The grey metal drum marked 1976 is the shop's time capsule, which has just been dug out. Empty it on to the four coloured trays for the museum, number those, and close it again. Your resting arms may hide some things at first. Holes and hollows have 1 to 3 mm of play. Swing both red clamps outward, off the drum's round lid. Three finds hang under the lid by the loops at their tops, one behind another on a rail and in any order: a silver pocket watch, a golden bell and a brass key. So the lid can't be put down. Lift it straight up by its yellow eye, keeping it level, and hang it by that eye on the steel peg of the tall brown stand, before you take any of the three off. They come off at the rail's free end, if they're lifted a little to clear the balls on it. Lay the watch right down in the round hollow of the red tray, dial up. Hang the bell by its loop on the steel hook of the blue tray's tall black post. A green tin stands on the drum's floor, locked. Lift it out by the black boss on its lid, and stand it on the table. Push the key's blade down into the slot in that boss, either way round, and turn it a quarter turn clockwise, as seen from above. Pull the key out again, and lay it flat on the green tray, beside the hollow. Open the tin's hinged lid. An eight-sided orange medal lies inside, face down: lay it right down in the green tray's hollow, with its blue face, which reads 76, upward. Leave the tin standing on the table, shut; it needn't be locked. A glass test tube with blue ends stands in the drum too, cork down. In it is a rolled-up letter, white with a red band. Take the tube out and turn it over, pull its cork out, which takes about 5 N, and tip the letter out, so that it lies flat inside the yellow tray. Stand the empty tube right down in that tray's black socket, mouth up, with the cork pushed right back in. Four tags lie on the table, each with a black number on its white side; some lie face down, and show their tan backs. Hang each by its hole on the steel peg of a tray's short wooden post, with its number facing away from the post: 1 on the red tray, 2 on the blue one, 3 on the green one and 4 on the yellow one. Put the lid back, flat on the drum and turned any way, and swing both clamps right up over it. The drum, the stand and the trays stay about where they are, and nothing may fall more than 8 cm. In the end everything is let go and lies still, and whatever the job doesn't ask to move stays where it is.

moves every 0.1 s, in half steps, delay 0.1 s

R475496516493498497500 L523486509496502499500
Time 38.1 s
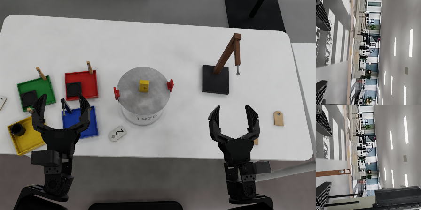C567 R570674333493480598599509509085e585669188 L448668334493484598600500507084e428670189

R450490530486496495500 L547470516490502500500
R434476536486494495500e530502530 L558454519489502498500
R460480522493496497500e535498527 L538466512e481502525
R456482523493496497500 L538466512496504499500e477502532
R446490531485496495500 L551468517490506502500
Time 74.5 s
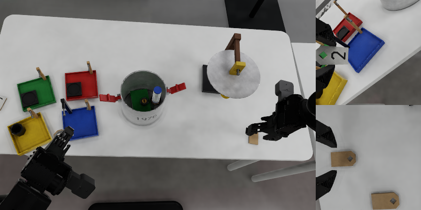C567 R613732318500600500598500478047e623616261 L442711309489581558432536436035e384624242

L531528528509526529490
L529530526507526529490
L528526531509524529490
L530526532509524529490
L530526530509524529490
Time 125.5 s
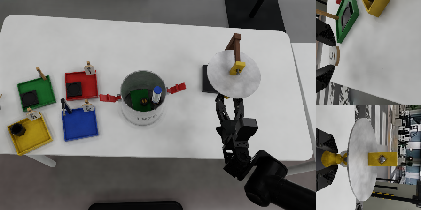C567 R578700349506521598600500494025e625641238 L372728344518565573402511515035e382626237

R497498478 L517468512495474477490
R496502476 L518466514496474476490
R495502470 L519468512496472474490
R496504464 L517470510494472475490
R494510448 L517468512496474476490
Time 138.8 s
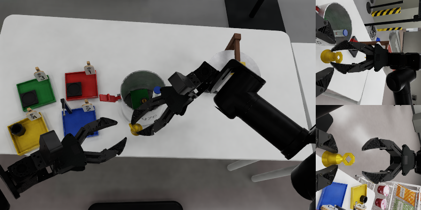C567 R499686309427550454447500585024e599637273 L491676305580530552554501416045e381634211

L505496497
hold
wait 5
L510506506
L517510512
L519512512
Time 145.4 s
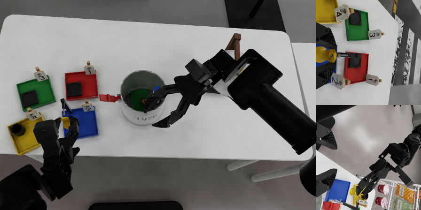C567 R508680315427550454447500585040e602632274 L441710323482558580598500522025e405662201

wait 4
L499502506500502500490
L496504511500504500490
L498502509
L496500509
L499500513
L498500509
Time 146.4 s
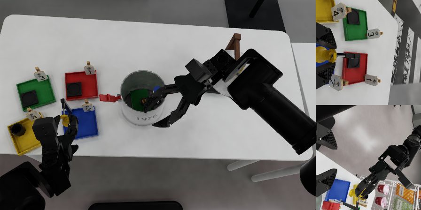C567 R508680315427550454447500585040e602632274 L440710326483558580598501520025e404662203

L500500508
L499500513
L500500510
L500500510
L501500512
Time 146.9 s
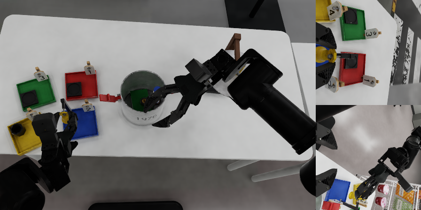C567 R508680315427550454447500585040e602632274 L439710328483557580598501520025e405662205

L500500508
hold
hold
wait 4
R522508497505516503500 L501506504
R544516494510530506500 L500510510500498498490
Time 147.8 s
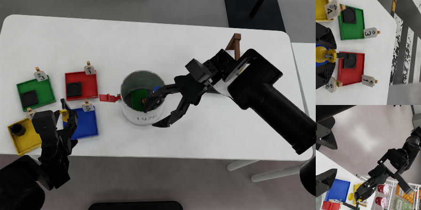C567 R509680316425550456449498586040e604632272 L439710330483558580598500520025e405663206

R558524482508532506500 L502506508
R549520480508532506500 L503500503
R549520480508532506506 L502498501502500500518
R549520480508532508506 L500498500502500500518
R549522480508532508505 L501500498500500500515
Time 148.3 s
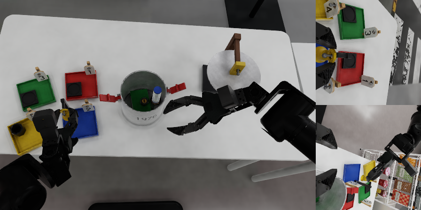C567 R522684315413547488479487597042e623629254 L439711331483557580598500521030e406663206

R551522480508532506500 L501500498500500500508
R551524480508532506500 L504488481
R550526478508532506500 L508474463
R550526476508532506500 L508468457
R550526478508534506500 L507466457
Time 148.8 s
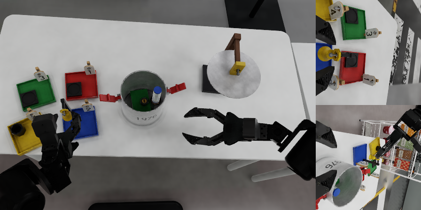C567 R536688314411540521513477596045e634622237 L440708326483557580598499521041e404662204

R550526478508532506500 L531466474497516503500
R548526477506532507500 L554462494493532506500
R526520482503518505500 L534470506499522504500
R526520482503518505500 L535468508499520504500
R543518492508530506500 L554468504493532504500
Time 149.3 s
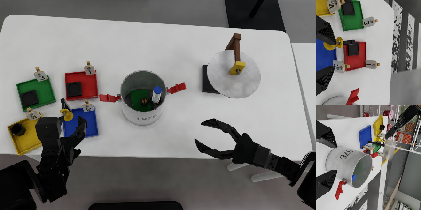C567 R548692312418532548539471587045e637617229 L449701321495561579600502505041e399657206

R531524483500518502500 L561460515495538505500
R507514486 L558468521497536507500
R497502497 L560478529495536505500
R497502497 L560486535493536506500
R497502497 L555486543495536505500
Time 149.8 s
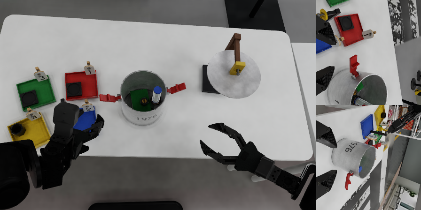C567 R552695310423530557549470582045e637617227 L465696325518566573596506471041e397654221

R497502497 L559490542495536505500
L557490540493536506500
L559490540493536506500
L555488543496536507500
L556490538493536506500
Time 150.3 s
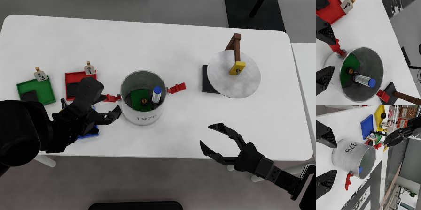C567 R552695310423530557549470582045e637617227 L481694334538572558580506440041e401650243

L556492536493536506500
L556492538493536506500
L557494534493536506500
L556496536494536508500
L557500532494536508500
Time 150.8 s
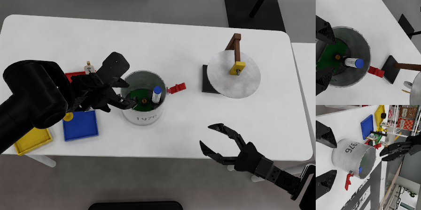C567 R552695310423530557549470582045e637617227 L497692342552577537555504416041e409639264

L557502532494534508500
L554508529494534508500
L549508526495530505500
L529508520495520505500
L509522512499508504500
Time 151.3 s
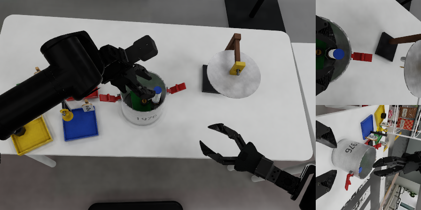C567 R552695310423530557549470582045e637617227 L512693348557581516527500404041e422628278

L500530508500502502500
L500532502
L504526499498502500500
L502522500
L500520500
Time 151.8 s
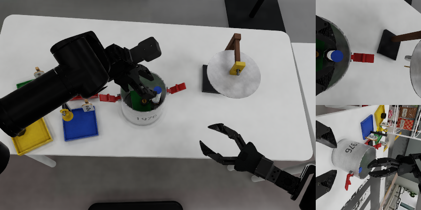C567 R552695310423530557549470582045e637617227 L513698350556582514524500403041e426628279

L502518500
L504516499500502500500
L502516500
L500512498
L500508498
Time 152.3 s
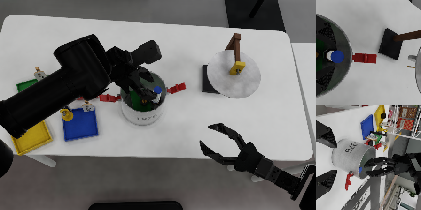C567 R552695310423530557549470582045e637617227 L514702350556582514523500403041e427630279

hold
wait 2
L506512499
L510520500
L512522499
L504512501
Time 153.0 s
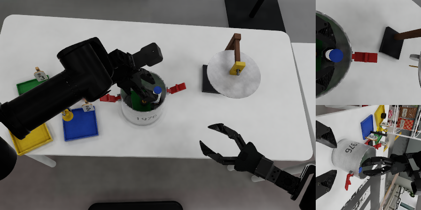C567 R552695310423530557549470582045e637617227 L515705350556582513523500403041e429631279

L504510501
L505510503
L506514501
L506514501
L506514501
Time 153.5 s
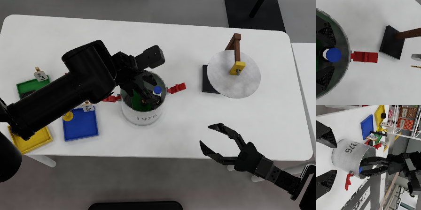C567 R552695310423530557549470582045e637617227 L517707350556582513523500403041e431632279

L502508501500502500460
L499504502500500500460
L499500502500500500467
L500500502500500500473
L500500502500500500473
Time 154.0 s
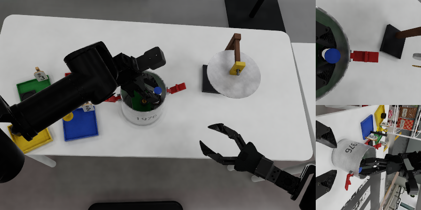C567 R552695310423530557549470582045e637617227 L518709350556582513522500402027e432633279

L500500500500500500473
L498500500
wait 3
R519500502 L500486500
R539500501 L500474500
R533502502 L502464501
R515504501 L502460501
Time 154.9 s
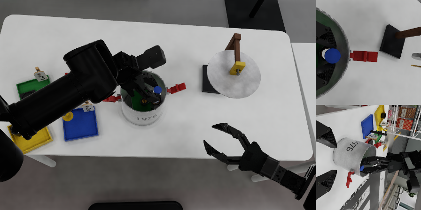C567 R556694310423530557549470582045e638616226 L517707350556582512522500402027e431631280

L496444501
L488428501
L491440504
L492442502
L488434494
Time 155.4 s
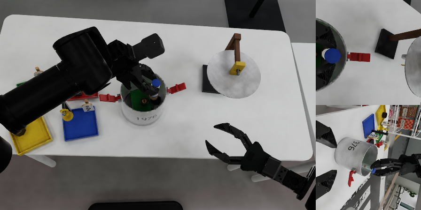C567 R557695310423530557549470582045e638616226 L515694350556582512522500402027e427626281

L490434502
L497432503
L498428499
L499434502
L502434501
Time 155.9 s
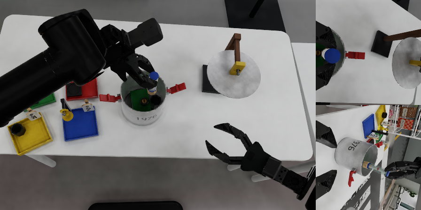C567 R557695310423530557549470582045e638616226 L512679349556582512522499402027e424619282

L502428500
L503432503
L522470480504500491490
L542502453505500485490
L541514447501502485490
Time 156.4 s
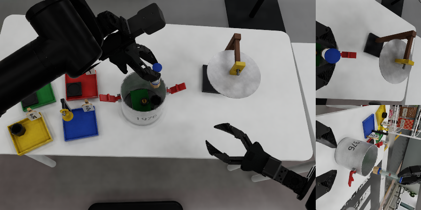C567 R557695310423530557549470582045e638616226 L515667347559580514523501403027e423616282

L542508449502502483490
L544508449504500483490
L540510450502502483490
L540508450502502483490
L541508447504500483490
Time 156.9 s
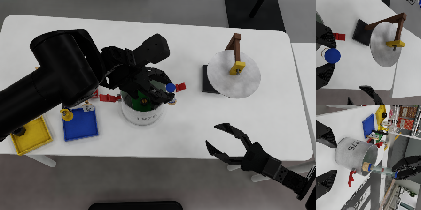C567 R557695310423530557549470582045e638616226 L525671335569571516522500402027e419629276

L541508447502502483490
L540508450502502483490
L539508454504500483490
L538508450503502485490e502550467
L522504470500502492490e505532478
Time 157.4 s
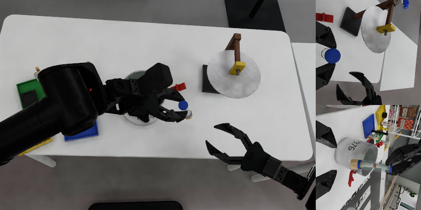C567 R557695310423530557549470582045e638616226 L535674322578560518522500402027e417641268

L519500477500500492490
L520500479502500491490
L521502475502502491490
L514502482503500493490
L512504483
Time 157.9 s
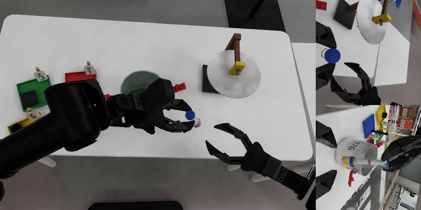C567 R557695310423530557549470582045e638616226 L540675317582554518521500402027e417647264

L511502485501500496490
L511500487
L511500487501500496490
L511500487501500494490
L508500490
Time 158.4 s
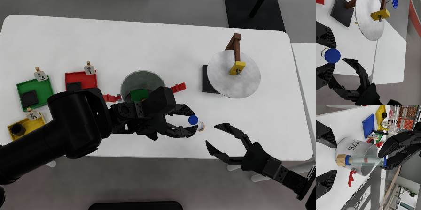C567 R557695310423530557549470582045e638616226 L542676313584551518521500402027e417649261

L501500496
hold
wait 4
R489502507502498501500
R481506515
R475506516
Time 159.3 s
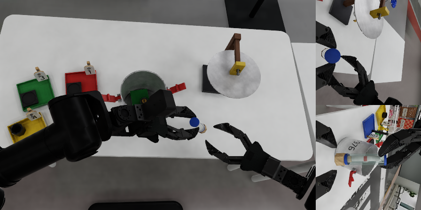C567 R556696311423529556549470582045e637617227 L543676312585550518521500402027e417650260

R479504517
R483502516
R490500511
R492500510
R488500511
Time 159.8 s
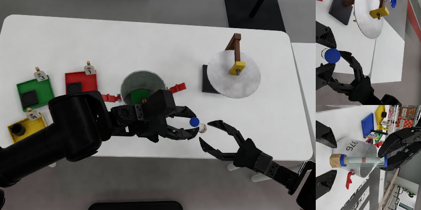C567 R552697313423529556548470582045e636620229 L543676312585550518521500402027e417650260

R487500513
R485500514
R488500509
R495498505502500500460
R499496504502500500460
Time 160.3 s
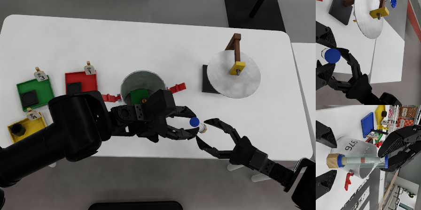C567 R550698315423529556548470582042e636622230 L543676312585550518521500402027e417650260

R499496504502500500462
R497498503502500500472
R497498503502500500472
R499498502500500500472
R499498502
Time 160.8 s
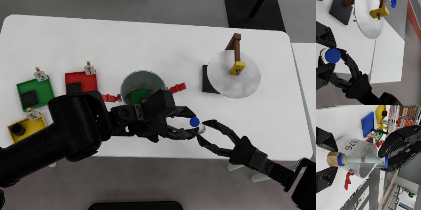C567 R550698315423529556548469582029e636622230 L543676312585550518521500402027e417650260

hold
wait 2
L500500500500500500517
L500500500500500500517
L500500500500500500515
L500500498500500500507
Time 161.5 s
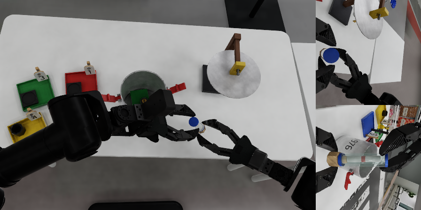C567 R550698316423529556548469582029e635622230 L543676313585550518521500402038e416650260

R490506511511492495490 L474486494
R482514521520486489490 L448472489
R485514524518488490490 L445470494
R486506528522486489490 L467486489488492501500
R481502531527482485490 L478502487475482500500
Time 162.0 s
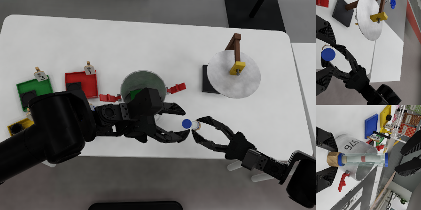C567 R546700319420528553538456581029e633627234 L534671310585550518522498403043e411648258

R480490536529480485490 L481504490473478500500
R481480533529480485490 L480504492473478500500
R481474533530482487490 L480502494473478498500
R481474531530480487490 L478506495471476499500
R481474531529480485490 L478506495471476499500
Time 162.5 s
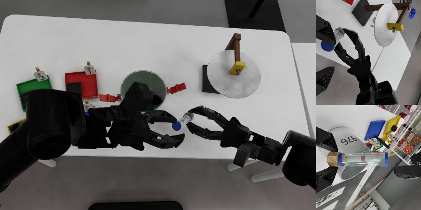C567 R540697326414526544516432572029e629632240 L530672306581554521540474412043e414654254

R483474533529482485490 L478506495473478498500
R482474529529480485490 L478508495473478500500
R482474527529480485490 L480510492471478501500e489500488
R482474519530482487490 L480508492471476499500e483498488
R483476506528482487490 L477514491471476501500
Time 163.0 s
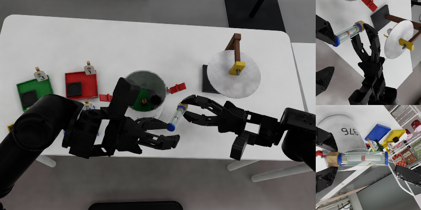C567 R534691332410529534492415552029e625632248 L525672304578559522555452432043e415657250

R483478490527480485490 L481514488471478501500
R481476480529480485490 L480512486471480501500
R480476474530480487490 L480512486471480501500
R482476474530480487490 L482510486471478501500
R482476474528480487490 L482510484471478501500
